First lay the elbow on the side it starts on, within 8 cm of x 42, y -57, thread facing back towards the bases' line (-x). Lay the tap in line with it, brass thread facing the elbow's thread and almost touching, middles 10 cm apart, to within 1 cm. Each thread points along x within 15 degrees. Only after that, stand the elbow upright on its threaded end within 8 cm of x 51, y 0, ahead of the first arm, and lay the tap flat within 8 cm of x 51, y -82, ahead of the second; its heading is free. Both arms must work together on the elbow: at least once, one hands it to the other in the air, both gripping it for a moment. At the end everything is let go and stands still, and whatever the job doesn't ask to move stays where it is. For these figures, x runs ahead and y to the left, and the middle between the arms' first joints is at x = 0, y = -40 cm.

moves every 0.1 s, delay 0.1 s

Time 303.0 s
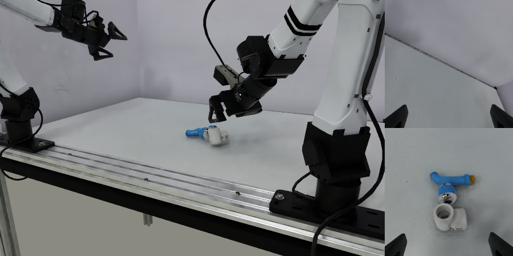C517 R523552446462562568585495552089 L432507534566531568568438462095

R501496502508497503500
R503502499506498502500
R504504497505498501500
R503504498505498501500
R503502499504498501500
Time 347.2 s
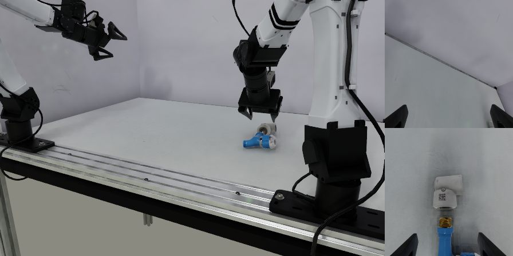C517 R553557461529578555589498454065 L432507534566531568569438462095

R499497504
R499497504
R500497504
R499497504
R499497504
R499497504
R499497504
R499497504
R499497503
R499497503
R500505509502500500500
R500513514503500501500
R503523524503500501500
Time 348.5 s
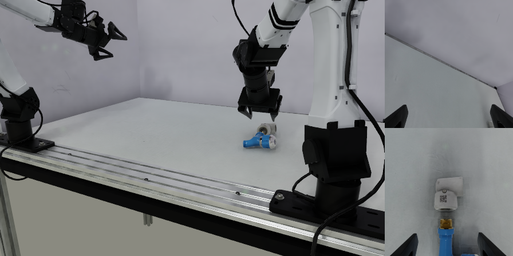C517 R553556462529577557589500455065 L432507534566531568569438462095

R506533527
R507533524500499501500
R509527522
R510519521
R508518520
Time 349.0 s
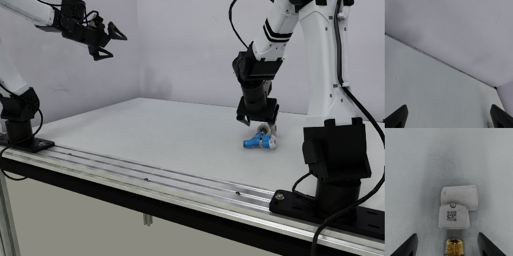C517 R554564469530575559589499455065 L432507534566531568569438462095

R506520516499499502500
R506521511498499502500
R505520508497500502500
R506518506497500502500
R505517501496500502500
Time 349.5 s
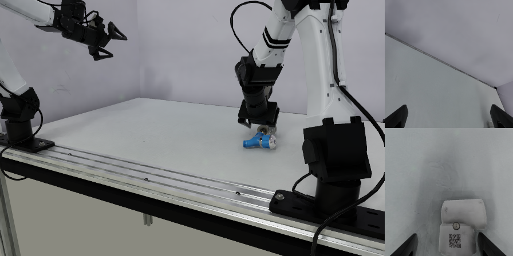C517 R555568473530575559589499455065 L432507534566531568569438462095

R504516497496500502500
R504516493495500501500
R503516493495500501500
R503516494495500501500
R504516493495500502500
R504516494495501502500
R503516494495501501500
R503516494495500501500
R504516494495500502500
R504516494495500502500
R503516493495500501500
R503516494495500501500
R504516493495500502500
R504516494495500502500
R503516493495501501500
R506521490494501502500
R508524487493501502500
R509527485492502502500
R509528485491502502500
R508528485492501502500
R507528485492501502500
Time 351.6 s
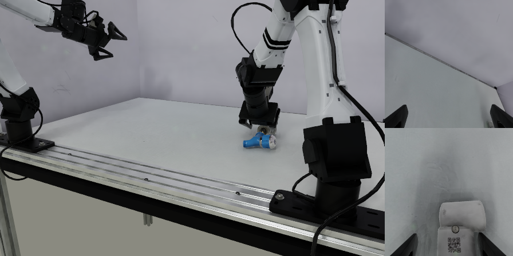C517 R556568474531575559589499455065 L432507534566531568569438462095

R505521488494501502500
R504513492496501502500
R504513492496501502500
R504514492496501502500
R504514492496501502500
R504514492496501502500
R504514492496501502500
R504514492496501502500
R504514492496501501500
R503513492496500501500
R502512494496500501500
R500510495497500501500
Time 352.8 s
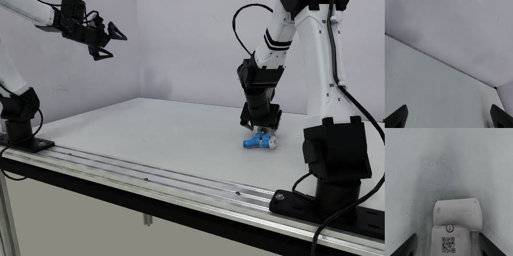C517 R557570473531576558589498454065 L432507534566531568569438462095

R501510496497500501500
R501510496
R501510495
R501509496
R501509496
R501509496
R501509496
R501509495
R501509496
R500507496
R500506496
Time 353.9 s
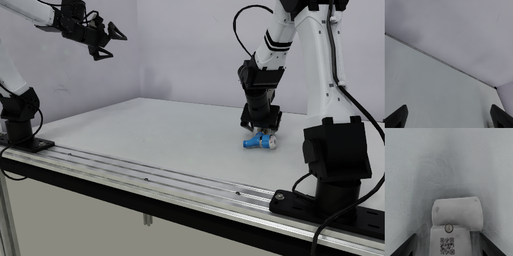C517 R557571472530576557589499454065 L432507534566531568569438462095

R500505496
R500505497
R500505496
R500505497
R500505496
R500505496
R500505496
R500505497
R500505497
R500504497
R500504497
R500503497
R500503497
R500504497
R500504497
R500503497
R500503497
R500503497
R500503497
R500503497499500500460
R500503497499500500460
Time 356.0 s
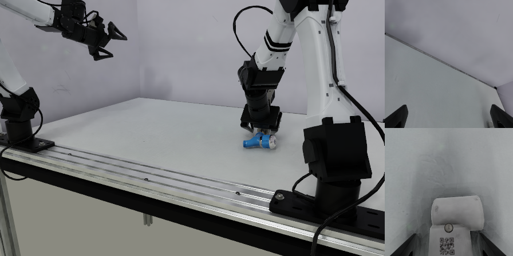C517 R557571472530577556589498455052 L432507534566531568569438462095

R500503498499500500460
R500502498499500500460
R500502498499500500460
R500502498499500500460
R500502498
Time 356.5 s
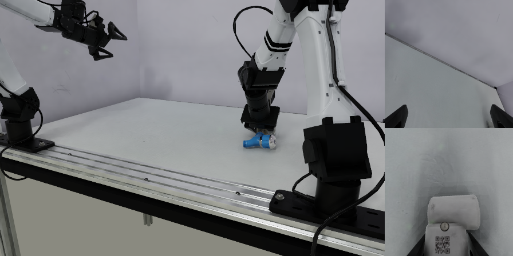C517 R557571472530577556589498455041 L432507534566531568569438462095

R500502498
R498491500 L509501495499505501473
R496480502501500500490 L517503491498509502473
R491472500503499499490 L530505483497516503482
R487463498506497498490 L540506477496522504500
R487462499507497498490 L534503479497519503500
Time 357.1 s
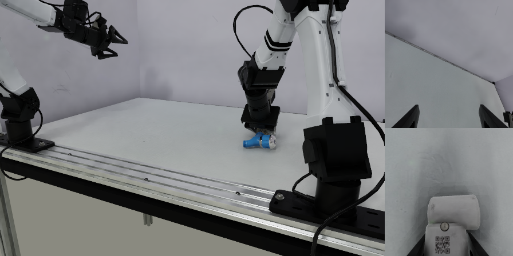C517 R557571470530578554589497454041 L438509531572534561566438457069

R482457503514495498490 L535503477497521503500
R478457505518493497490 L535505475496522503500
R482463506517493497490 L531504479497519503500
R479459511521492497490 L534506476496521503500
R477454516524492497490 L535506474496522503500
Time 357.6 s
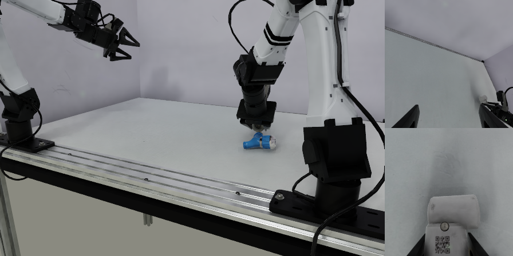C517 R552566468526574562592500461041 L450511524582539542557438446069

R479455515523493497490 L531504477496519503500
R475452516525492497490 L534505475496521503500
R473450517527492498490 L534506473496522503500
R478454516525494498490 L529505477496519503500
R474454516526493498490 L532506474496521503500
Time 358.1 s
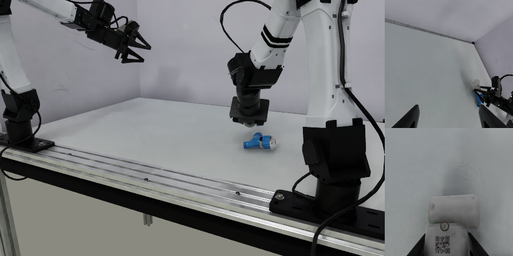C517 R544562468520563575596504471041 L463514517588543520546437437069

R471454516528492498490 L533507472495522503500
R475457514525494499490 L529505476496520502500
R472458513526493499490 L531507472495522503500
R470459514527493499490 L531508470494523503500
R475464512524494499490 L527505474495520503500
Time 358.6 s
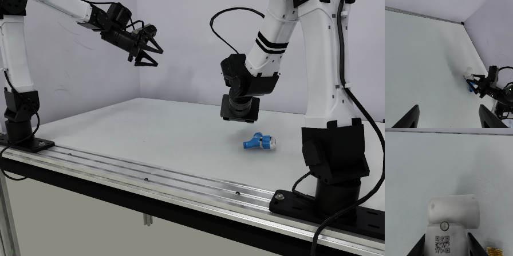C517 R536556470513547587598508482041 L475516511588547499534436431069

R472467511523493499490 L529507471494522503500
R471466510524493499490 L529509469494523504500
R474465510523494500490 L524506474494520503500
R470465508524493500490 L527509470494521503500
R468464507525492500490 L526510467492522504500
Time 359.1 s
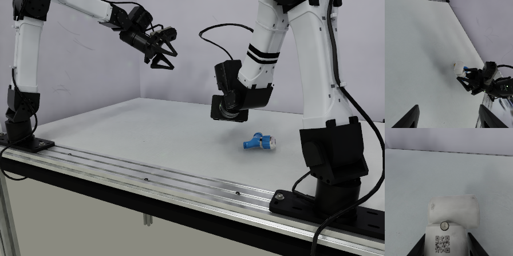C517 R527554471504533594599508493041 L488519504584550478520434428069

R473465506523493501490 L522506473493519503500
R474465505522493501490 L523507471493520503500
R475464504521493502490 L520509469492520504500
R481462506519495503490 L523508470492521504500
R485464506515497504490 L522509469492520504500
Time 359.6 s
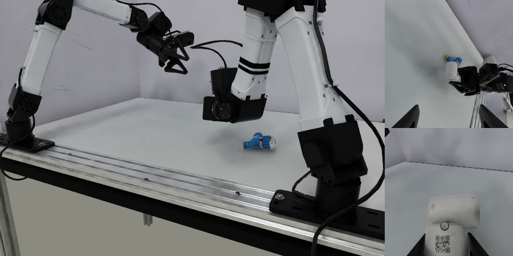C517 R520551473498518598600507501041 L500522498576551459506433426069

R489465506513498504490 L513509471492516504500
R490467506511498504490 L508508475493510503500
R491469506511498503490 L506504480494506502500
R491470506510498503490 L509501484495504501500
R491469506510498503490 L510501487496503500500
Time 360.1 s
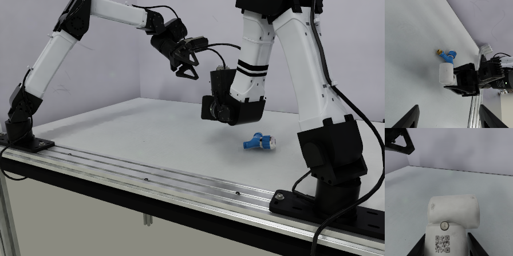C517 R519550473497516599600508502041 L506525492569552450500431428069

R490470505510498503490 L510502490496502501500
R490470505510498503490 L510502491496501501500
R490470505510499503490 L509501493497500500500
R491470506510499503490 L504501494497500500500
R491470506510499503490 L499501495496500501500
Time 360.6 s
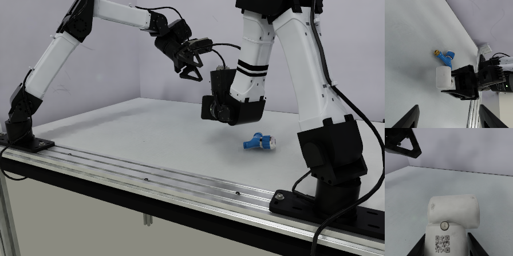C517 R519550473497516599600508502041 L509526490569552449499430428069

R491470506510499503490 L496502496496500502500
R491470506510499503490 L496503496496501502500
R491470506510499503490 L496503496496501502500
R491471505510499503490 L496503495496501502500
R492475504508499503490 L496502495496501502500
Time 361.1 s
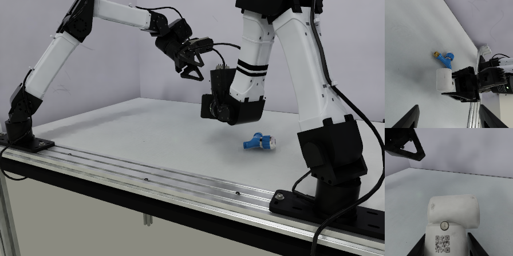C517 R518547474496512599600509503041 L509526490569551449499430428069

R496483502505499502490 L496503495496501502500
R499489501503500501490 L496503495496501502500
R499490501 L496503495496501502500
R499490501 L496502495496501502500
R500491501 L496503495496501502500
R500491501 L496502495496501502500
R500491501 L496502495496501502500
R499491501 L496502495496501502500
R499491501 L496502495496501502500
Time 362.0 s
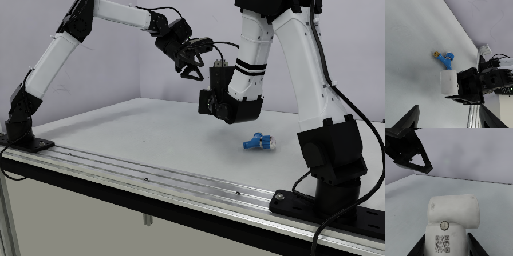C517 R517544474496509599600509504041 L509526490569551449499430428069

R500492501 L496502495496501502500
R499492501 L496502495496501502500
R499492501 L496502496497501502500
R500492501 L497502497498500502500
R499492501 L498502498
R499492501 L499502499
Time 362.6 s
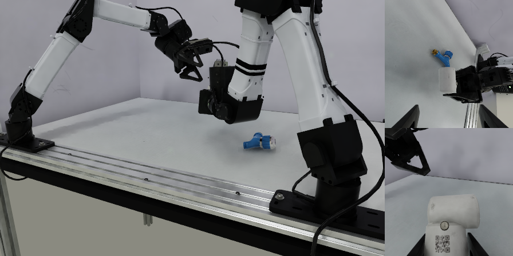C517 R517544474496509600600509504041 L508527489568551447500428430069

R500492501
R500492501 L501498500
R500492501 L501497500
R499492501 L500498500
R499492501 L501498500
R500492501 L501498500
R500493501 L501497500
R500493501 L501498500
R500493500 L501497500
R500493500 L501498500
R500493500 L501498500
R500493501 L501497500
R500493500 L501498500
R500493500 L501497500
R500493500 L501497500
R500493500 L501497500
R500497500 L504501496501500497500
R500501500500500500490 L508505492502500496500
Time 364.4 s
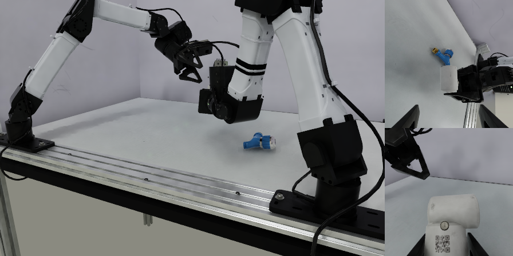C517 R517543474495508600599510504041 L508528489567552447501428431069

R500503499 L516514486502500496500
R500504499 L524513482503500495500
R500504499 L531510480504500494500
R500504499 L531512483504499496500
R500504499 L525512491504498497500
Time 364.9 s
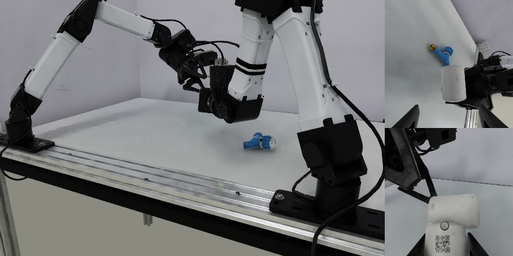C517 R517543474495507600599510504041 L513535480566550444499426433069

R500504499 L523517495503497499500
R500504499 L520519497503496500500
R500504499 L519518497503496500500
R500504499 L517515495503497500500
R500504499 L516512496503498499500
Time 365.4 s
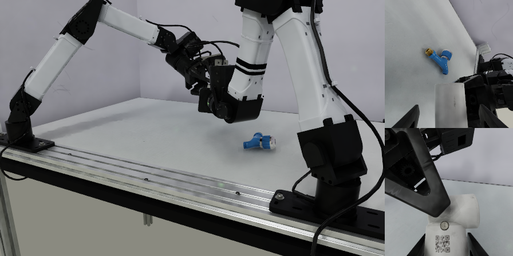C517 R517543474495507600599510504041 L519538476567550444500426433069

R500504500 L515511498503498499500
R500503500 L513510501503498499500
R501504500 L510505504503498499500
R501504500 L508500505503498498500
R500504500 L507495506504498497500
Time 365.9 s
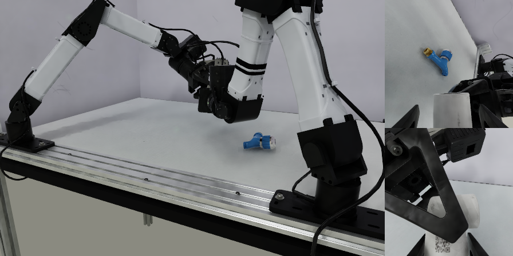C517 R517543474495507600599510504041 L520541474566550444501425434069

R500503500 L507494506504499497500
R500504500 L507494506504499497500
R500504500 L507495506504499497500
R500504500 L507495506504499497500
R501503500 L507494506504499497500
R500504500 L507495506504499497500
R501503500 L507495506504499497500
R501503500 L507495506504499497500
R501504500 L507494506504499497500
R500504500 L507494506504499497500
R500503500 L506496506504499497500
R501503500 L505498505503499498500
R501504500 L505498505503499498500
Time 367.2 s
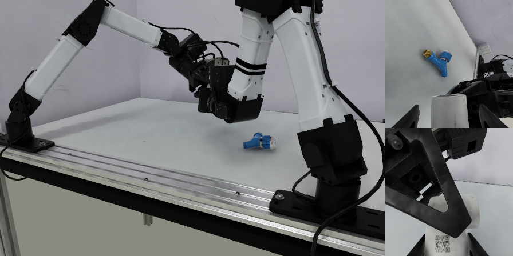C517 R517543474495507600599510504041 L521539475567549444500425434069

R500504500 L505499505503499498500
R501503500 L505499505503499498500
R501504500 L505499505503499498500
R501503500 L505499505503499498500
R501504500 L505498505503499498500
R501503500 L505498505503499498500
R500503500 L505499504503499498500
R501503500 L504500503503499498500
R501503500 L504500503503499498500
R501503500 L503500503
R501504500 L503500503
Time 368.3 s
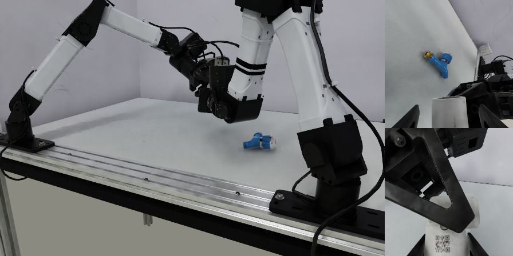C517 R517543474495507600599510504041 L521539475567550445500426433069

R501504500 L502500502
R500503500 L502500502
R501504500 L502501502
R501503500 L502501502
R501503500 L502501502
R501503500 L502501502
R501503500 L502501502
R501504500 L501501502
R501503500
R501503500
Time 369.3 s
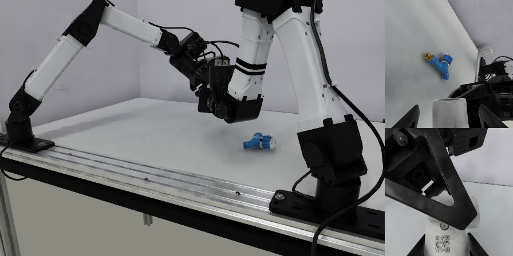C517 R517543474495507600599510504041 L522539476568549446499427432069

R500503500
R500503500
R500503500 L501501501501500500460
R501503500 L500501500500500500460
R501503500 L500501500500500500460
R500503500 L500501500500500500465
R500503500 L500501500500500500465
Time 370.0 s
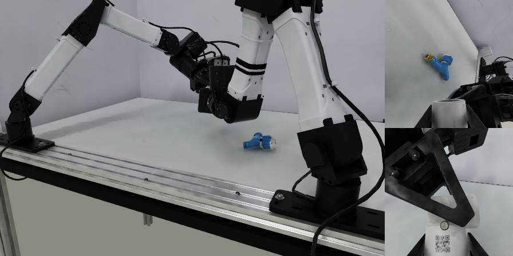C517 R517543474495508600600509504041 L522539476568549446499427432036

R500502500 L500501500500500500465
R500503500
R500502500
R500503500
R500503500
R500502500499500501519
R500502500499500501519
R500503500499500501519
R500502500 L499502499500501500466
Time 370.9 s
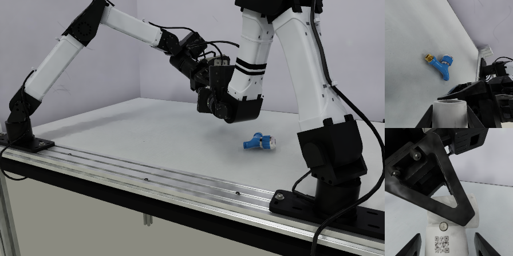C517 R517543474496508600600509504059 L522539476569549447499427431035

R500502500 L499501499500501500466
R500502500 L499501499500500501466
R500502500
R503501487 L493496510499500500490
R507499475500501501500 L486490521
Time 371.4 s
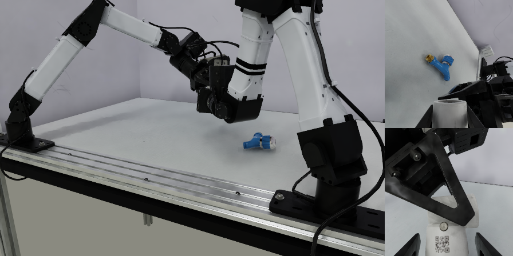C517 R517543474496508600600509504059 L522539476569550447499428431035

R517500465496502501500 L477495528504498501490
R526498462494503502500 L469499532509496504490
R527495473491505503500 L470496529516495502490
R525499483486507503500 L471490523522494501490
R519505491481506503500 L474480521526494499490
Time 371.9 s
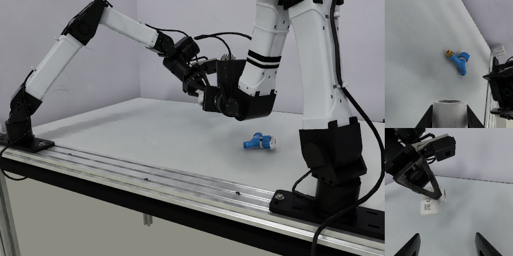C517 R522538463496511599599511503059 L513545488569558457507436424035

R519511493478506502500 L475474522529493497490
R519513494475506502500 L476475525530492497490
R518513494475505502500 L475481527531491497490
R519517492473504502500 L476483530531491498490
R521521489471504502500 L475484532532490497490
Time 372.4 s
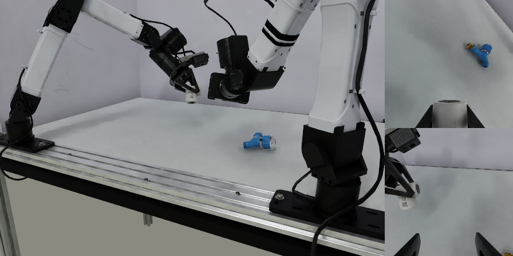C517 R526536462501531595599515494059 L503543493569570481513462408035

R523523488469505502500 L476482533532490497490
R524522486468505502500 L475481533532490496490
R524524485467505502500 L480479531529491496490
R524527484466505502500 L483478529527491496490
R524528483466506503500 L493478521518494495490
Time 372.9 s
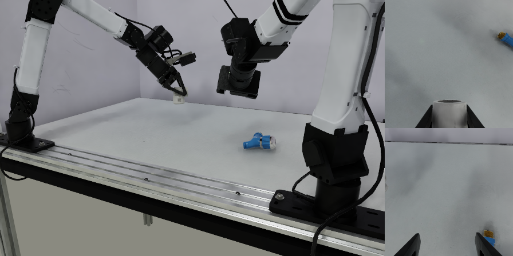C517 R534538460506558581598513484059 L493544501568573509521493402035

R524529483465506503500 L500478513511496495490
R524532483464506503500 L504478508506498495490
R524534482463506503500 L504480505504498495490
R523533481464507503500 L503480504504499495490
R521531480465506503500 L504480504504499495490
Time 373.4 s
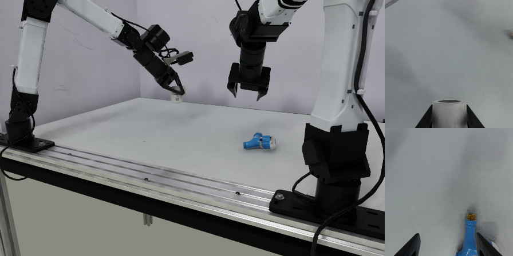C517 R542542460509581559596509473059 L492544503568572515523499403035

R515527480472505503500 L503480504503499495490
R513526481474505503500 L503480504503499495490
R510524482477505503500 L503481504503499495490
R509522486478505503500 L503481503503499495490
R510521487480505502500 L503481503503499496490
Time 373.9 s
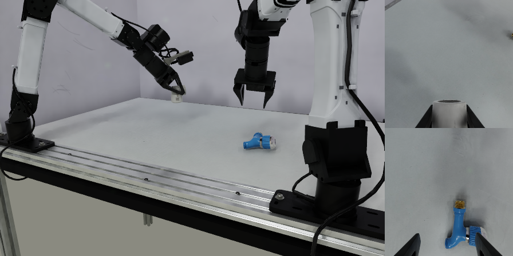C517 R545547458509592538594504467059 L493543503568572516523500403035

R509520486481505502500 L503481503503499496490
R508519487481505502500 L503481503503499496490
R507518488482505502500 L502481503503498496490
R506516487486503501500 L502481503503498496490
R506513485489502500500 L502481503503498496490
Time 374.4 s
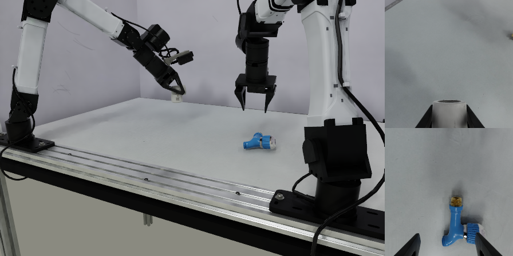C517 R546551458509596525593500464059 L493543503568572516523500403035

R505510485492502500500 L502481504502498495490
R505509487492502500500 L502481504502499495490
R505509487493502500500 L502482503502499496490
R505509487493502500500 L503482502502499496490
R505509488493502500500 L503482501502499496490
R505509488493502500500 L502482502502499496490
R505509488493502500500 L502482502502499496490
R505509488493502500500 L502482503502499496490
R505509488493502500500 L502482502502499496490
R504509489494502500500 L502482502502499496490
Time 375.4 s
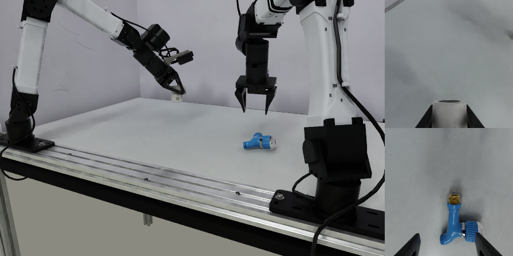C517 R547551457510597522593499464059 L493543503568571517523501403035

R504508491495502500500 L503482502502499496490
R503507494496501500500 L502482502502499496490
R502507496497501501500 L502482502502499496490
R501507496 L502482502502499496490
R501507497 L502482502502499496490
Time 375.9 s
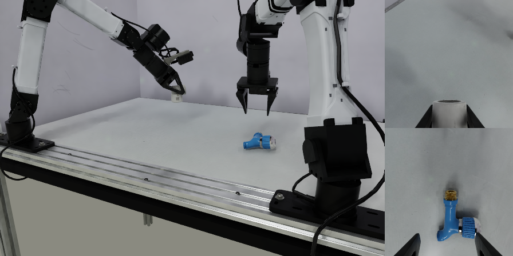C517 R548552455510598520593498463059 L493543503568571517523501403035

R501506497 L502482502502499496490
R501506497 L502484502502499496490
R501506497 L502488502501499497490
R501506497 L502494502
R501506497 L502498502
